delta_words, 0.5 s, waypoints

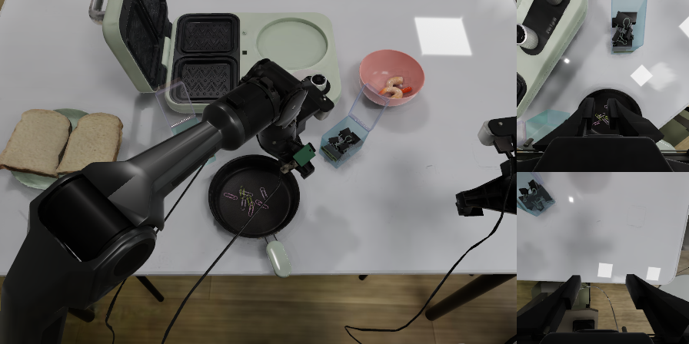R 346 539 236, 6 97 22, 99 -8 9, 70. L 34 593 353, 7 98 19, 63 10 -77, 19. Camera 680, 0 88 47, 100 0 0

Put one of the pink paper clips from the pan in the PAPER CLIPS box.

R right 0 open 1 L left 39 down 18 near 22 tipnear 5 cw 21 tipleft 5 open 1
